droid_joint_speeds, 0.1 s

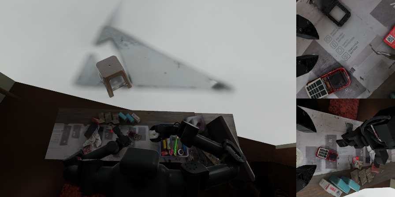R joints -35 -67 56 -141 -36 44 34, 271 -52 242, -2 67 -74, 100 2 -1, 65. L joints -6 47 -54 -123 118 -13 83, 221 151 54, -1 0 -100, 67 -74 0, 33. Camera 72 -33 1373, 40 2 -92, 4 -100 0

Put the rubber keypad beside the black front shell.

[0.00, 0.00, 0.00, 0.00, 0.00, 0.00, 0.00, 0.37, -0.06, -0.58, 0.00, 0.30, -0.34, -0.60, 0.25, 0.70]
